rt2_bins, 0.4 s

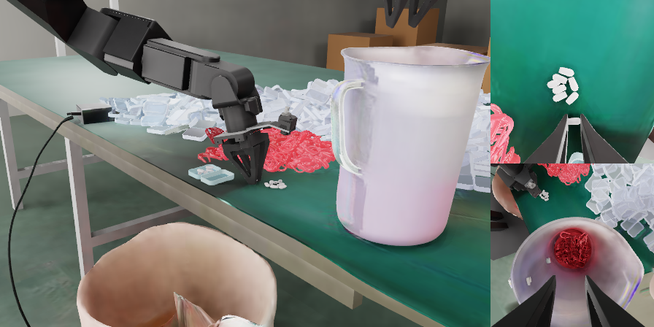R 451 -318 300, 9 24 -97, 94 -34 0, 33. L 391 -80 13, 9 -25 -96, -94 -34 0, 14. Camera -161 -726 337, 60 73 -33, 77 -63 1

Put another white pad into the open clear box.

0 128 128 128 128 128 128 169 131 128 138 128 128 128 233
